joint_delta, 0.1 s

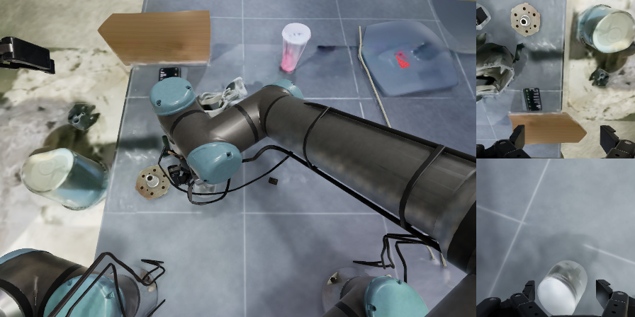R joints 125 -80 114 -114 -88 13, 288 95 78, -17 -7 -98, -38 93 0, 74. L joints 73 -127 112 -103 -81 -15, 371 352 413, 49 2 -87, -2 100 2, 87. Camera 72 2 749, 38 0 -92, 1 -100 0

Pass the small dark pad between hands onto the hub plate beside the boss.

R503476486535500502501
